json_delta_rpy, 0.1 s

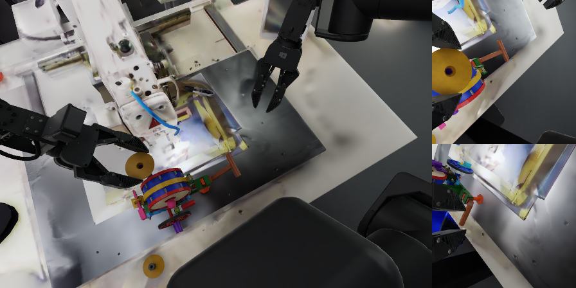R 370 -257 231, -30 43 -85, -81 -59 -2, 27. L 354 82 264, -37 -59 -72, -83 55 -2, 63. Camera 137 14 757, 35 -19 -92, -47 -88 0

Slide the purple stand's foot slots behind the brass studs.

{"right": {"grip": 0.26}, "left": {"position": {"x": -0.3, "y": -0.1, "z": -1.1}, "grip": 0.21}}
